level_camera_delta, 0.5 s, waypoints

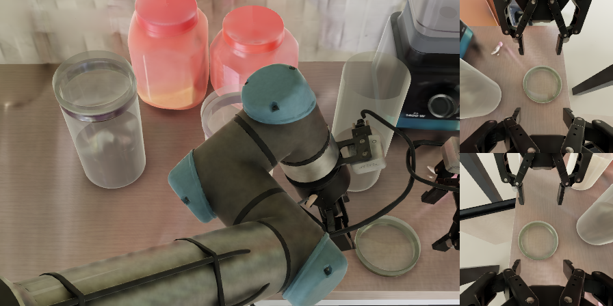R 297 794 475, -36 93 0, -1 0 100, 76. L 164 791 474, 38 93 0, 0 0 -100, 75. Camera 861, -1 79 61, 100 1 0

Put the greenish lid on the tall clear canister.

R506507499500500501500 L505508497500500500501
